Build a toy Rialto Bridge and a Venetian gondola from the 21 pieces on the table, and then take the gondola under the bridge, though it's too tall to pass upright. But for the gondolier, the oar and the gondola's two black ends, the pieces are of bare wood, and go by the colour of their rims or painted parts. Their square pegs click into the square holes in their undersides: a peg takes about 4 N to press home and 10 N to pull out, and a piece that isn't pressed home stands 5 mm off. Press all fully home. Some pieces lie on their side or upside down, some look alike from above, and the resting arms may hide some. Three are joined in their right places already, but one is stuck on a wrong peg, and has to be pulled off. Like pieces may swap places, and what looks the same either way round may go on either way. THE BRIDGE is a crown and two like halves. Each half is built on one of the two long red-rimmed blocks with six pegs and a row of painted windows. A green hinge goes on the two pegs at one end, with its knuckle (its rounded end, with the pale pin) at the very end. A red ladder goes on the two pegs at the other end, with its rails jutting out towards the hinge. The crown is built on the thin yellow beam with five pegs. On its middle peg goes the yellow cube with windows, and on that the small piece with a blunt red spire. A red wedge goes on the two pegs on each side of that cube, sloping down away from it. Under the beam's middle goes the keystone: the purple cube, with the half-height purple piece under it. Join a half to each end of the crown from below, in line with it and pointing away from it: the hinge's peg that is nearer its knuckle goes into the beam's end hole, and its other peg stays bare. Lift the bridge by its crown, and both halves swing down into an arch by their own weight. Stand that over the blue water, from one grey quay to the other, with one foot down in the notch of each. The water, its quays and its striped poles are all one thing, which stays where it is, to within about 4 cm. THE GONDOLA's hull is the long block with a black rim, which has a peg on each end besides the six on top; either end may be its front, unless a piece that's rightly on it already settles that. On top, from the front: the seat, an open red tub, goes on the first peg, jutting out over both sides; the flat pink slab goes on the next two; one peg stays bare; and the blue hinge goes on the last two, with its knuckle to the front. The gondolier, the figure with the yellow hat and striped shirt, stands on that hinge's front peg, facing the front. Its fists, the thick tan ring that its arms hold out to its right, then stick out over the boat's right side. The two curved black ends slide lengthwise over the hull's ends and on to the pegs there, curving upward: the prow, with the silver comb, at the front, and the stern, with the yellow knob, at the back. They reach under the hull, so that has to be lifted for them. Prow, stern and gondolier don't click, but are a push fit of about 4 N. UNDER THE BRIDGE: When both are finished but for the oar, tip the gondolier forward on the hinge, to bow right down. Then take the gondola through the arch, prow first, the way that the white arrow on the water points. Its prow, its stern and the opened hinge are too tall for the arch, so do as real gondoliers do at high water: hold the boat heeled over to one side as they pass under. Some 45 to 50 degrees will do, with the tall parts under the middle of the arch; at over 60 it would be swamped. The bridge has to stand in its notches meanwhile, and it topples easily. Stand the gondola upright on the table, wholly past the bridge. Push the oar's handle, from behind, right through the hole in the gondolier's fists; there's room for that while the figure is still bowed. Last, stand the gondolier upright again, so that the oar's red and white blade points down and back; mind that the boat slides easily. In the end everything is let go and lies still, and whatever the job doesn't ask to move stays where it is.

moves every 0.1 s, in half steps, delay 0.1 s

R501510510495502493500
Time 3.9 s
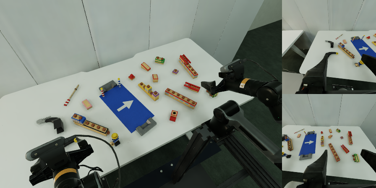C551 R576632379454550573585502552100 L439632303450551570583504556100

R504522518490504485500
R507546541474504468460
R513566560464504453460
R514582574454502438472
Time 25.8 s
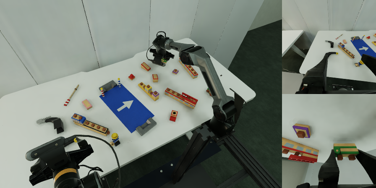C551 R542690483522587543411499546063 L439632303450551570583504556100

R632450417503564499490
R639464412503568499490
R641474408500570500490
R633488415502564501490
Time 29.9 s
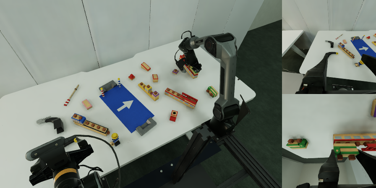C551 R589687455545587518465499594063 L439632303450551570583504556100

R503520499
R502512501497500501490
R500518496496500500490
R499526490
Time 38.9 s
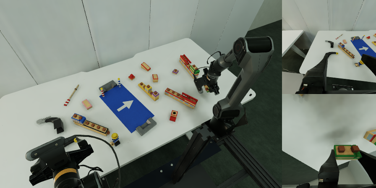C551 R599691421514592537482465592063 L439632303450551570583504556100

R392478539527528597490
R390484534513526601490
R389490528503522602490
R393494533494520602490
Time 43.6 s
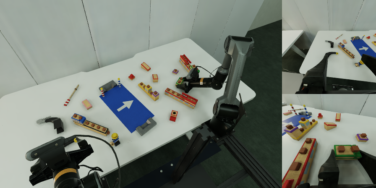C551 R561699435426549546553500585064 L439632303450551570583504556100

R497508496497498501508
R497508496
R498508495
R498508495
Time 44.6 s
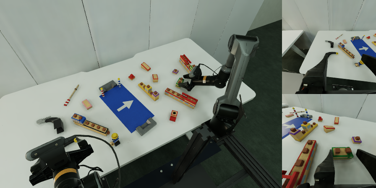C551 R564692434426548547553498585069 L439632303450551570583504556100

R527454471483526473492
R517466482477538462500
R504482493469554460500
R499492502464570462500
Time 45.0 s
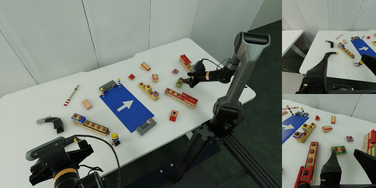C551 R567682431440561552562494578058 L439632303450551570583504556100

R502502505455582473500
R504508505451590482500
R506510506447592492500
R503512504447594496500
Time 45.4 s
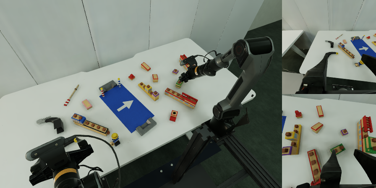C551 R565681433473579555587496549058 L439632303450551570583504556100

R500518496443592503500
R499524490440590506500
R500528488439588508500
R498530487436586508500
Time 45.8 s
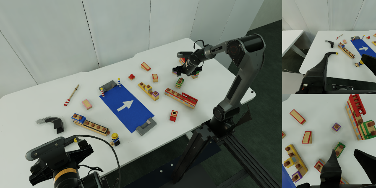C551 R564682436495592539600505500058 L439632303450551570583504556100

R497530485441576509500
R498528483445568509500
R505524482458552507500
R507520483467540502500
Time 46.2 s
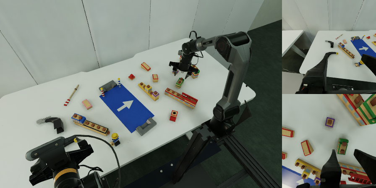C551 R561686436499600510590505456058 L439632303450551570583504556100

R509514484478524499500
R509510487486512497500
R509508487489506496500
R511508488490504497500
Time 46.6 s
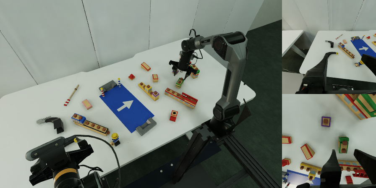C551 R561686436498600505586504449058 L439632303450551570583504556100

R510508490492504498500
R511508488493504496500
R510508490493504496500
R510508490493504496500
R508508489492504498500
R510508490493502496500
R510508490493502496500
R510508490493502496500
R508508489492502498500
R508508489492502498500
R510508490493504496500
R510508490493502496500
R511508488493502496500
R510508490493502496500
R510508490493504496500
R510508490493504496500
R510508490493502496500
R510508490493502496500
R510508490493502496500
R511508488493502496500
R511508488493502496500
R511514488493502496500
R513520489491500495500
R515536490491498495500
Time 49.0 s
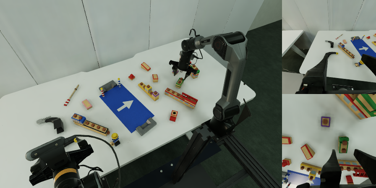C551 R561686436498600504585504448058 L439632303450551570583504556100

R515550490491498495500
R516560491493498496500
R515566493493498496500
R514560492493500496500
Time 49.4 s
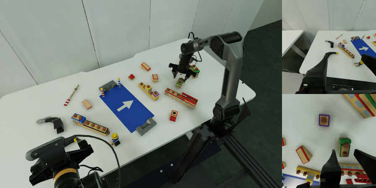C551 R562693436499600503586502449058 L439632303450551570583504556100

R512552491493500496500
R512538491495500497500
R513526489495500497500
R513518489495500497460
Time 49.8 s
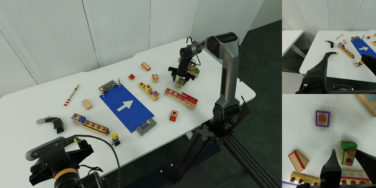C551 R562699436499600502586502449058 L439632303450551570583504556100

R511514488493502496460
R512514486493502496460
R512512486493502496469
R511512488493502496469
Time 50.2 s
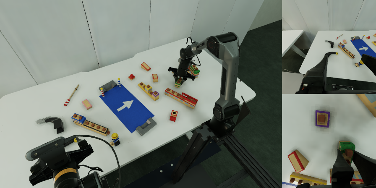C551 R562700436499600503586503449031 L439632303450551570583504556100

R512512486493502496469
R512504486493500496490
R512496486493500496490
R507478479493488496490
R502458476495474497490
R494444465494450494490
R486442454494432494490
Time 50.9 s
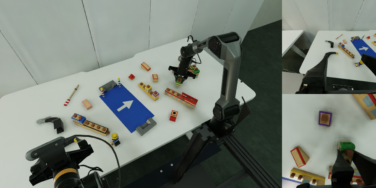C551 R561695436498600504590503457031 L439632303450551570583504556100

R481450444492416493490
R480458441492408493490
R478468440495402493490
R478474440495400493490
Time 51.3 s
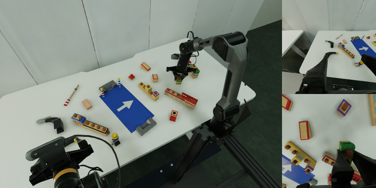C551 R556685429497600503600502507031 L439632303450551570583504556100

R477484442495400493490
R479490443495400493490
R481502447495408493490
R482510449497418494490
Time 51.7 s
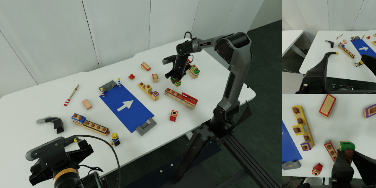C551 R551683422497600502585501553031 L439632303450551570583504556100

R486516458497438494490
R489520466497454494490
R493518480498474495490
R497518485498488495490
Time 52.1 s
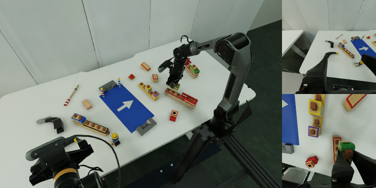C551 R547684415497600501563501578031 L439632303450551570583504556100

R504516489498494495490
R508514490497498494490
R511510492496498495490
R511510492496498495490
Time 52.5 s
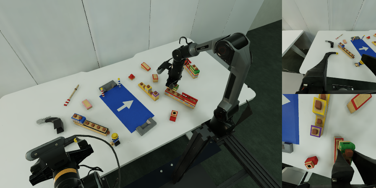C551 R546685415497600501560501580031 L439632303450551570583504556100

R511510492496498495490
R509510491496500495490
R509508491496500495490
R509508491496500495490
R511508492496500495490
R511508492496500495490
R511508492496500495490
R509508491496500495490
R509508491496500495490
R508508493496500495490
R508508493496500495490
R508508493496500495490
R508506493496500495490
R508506493496500495490
R507506495
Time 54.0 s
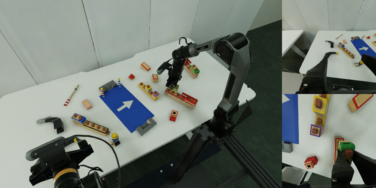C551 R546686414498600501559501581031 L439632303450551570583504556100

R506504497
R506504497
R506504497
R506504497
R506502497
R505502496
R503504495
R499508493
R498510492
R497510489
R499508490
R499506493
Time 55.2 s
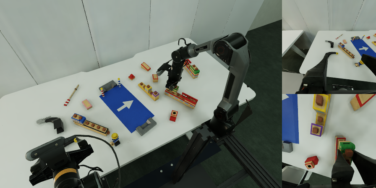C551 R546687413499600500559501581031 L439632303450551570583504556100

R499504497
hold
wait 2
R498504499
R497506501
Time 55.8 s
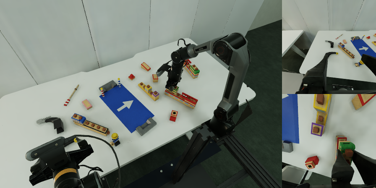C551 R546688413499600499559501581031 L439632303450551570583504556100

R497504501
hold
hold
hold
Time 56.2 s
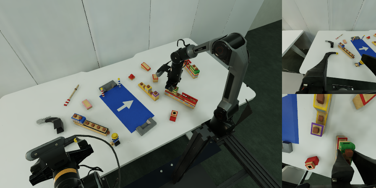C551 R546688412499600499559501581031 L439632303450551570583504556100

R497502501
R497506501
R498510499
R501514498
R500512500
R501512498
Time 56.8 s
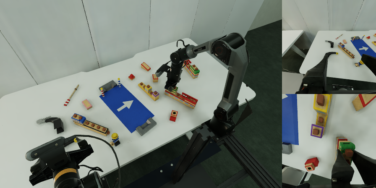C551 R545689413499600500559501581031 L439632303450551570583504556100

R498508499
R497502501
R495500504499500502490
R493500505
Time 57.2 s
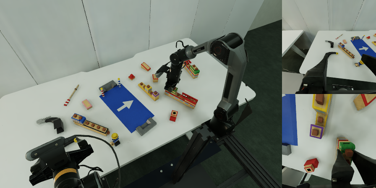C551 R545690413499600500559501581031 L439632303450551570583504556100

R492500507
R492500507
R496504503
R501508498498500499490
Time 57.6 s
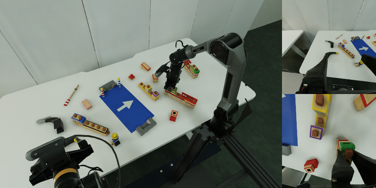C551 R545690414499600500559501581031 L439632303450551570583504556100

R507516492
R509524487495500497490
R515530481491500495490
R520536477490500492490
R523542470487500491490
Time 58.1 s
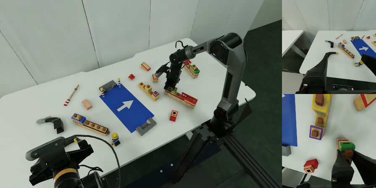C551 R545691414499600500559501581031 L439632303450551570583504556100

R529546463485500490490
R531544460483500489490
R530546462483502489490
R530544462483502489490
R528544461483500489490
R524538468487500491490
R520532472489500492490
R513520484493500496490
R505508496498500499490
R501504498500500500490
R500500500499502502490
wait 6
R500500500
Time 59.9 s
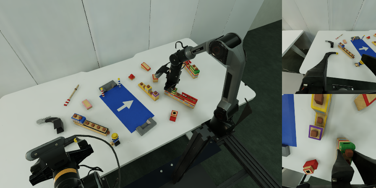C551 R545691413499600500559501581031 L439632303450551570583504556100

R499498502502500501490
R499500502502502501519
R499500502502502501519
R499498502502502501516
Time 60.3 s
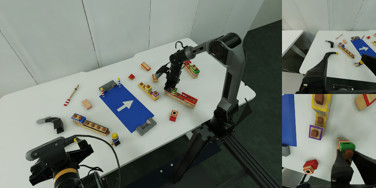C551 R545692414498600500559501581047 L439632303450551570583504556100

hold
hold
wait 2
R500486500
R500476500
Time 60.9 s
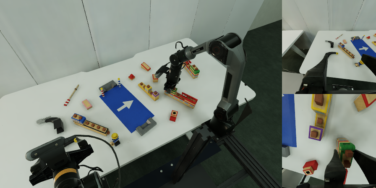C551 R544692414498600501559501581048 L439632303450551570583504556100

R493456496502502501500
R484438491504506505500
R458434477510516510509
R433436464515524518509
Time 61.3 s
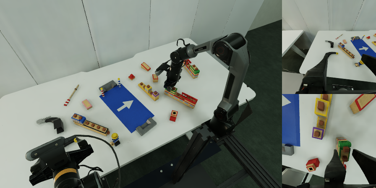C551 R543686413497600503562500579050 L439632303450551570583504556100

R413460455520532522505
R409482450522534523500
R423502465521530520500
R439508478518522517500
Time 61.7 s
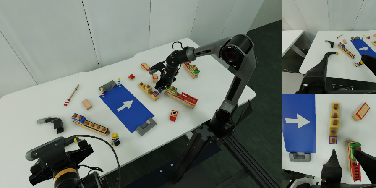C551 R530680405488598513574500567057 L439632303450551570583504556100

R463508493510512510500
R479512500506504506500
R492510502
R496506500
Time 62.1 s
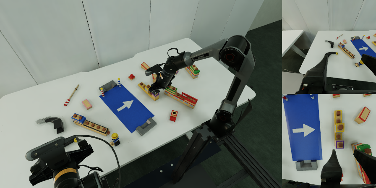C551 R524682404483596520580501561057 L439632303450551570583504556100

R497504501
hold
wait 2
R497508501
R496512503
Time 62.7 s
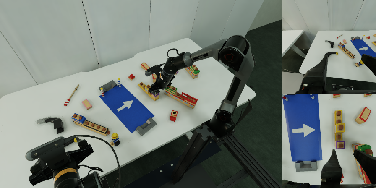C551 R524682404483596520579501561057 L439632303450551570583504556100

R493526505
R492536507
R490546510
R491550513
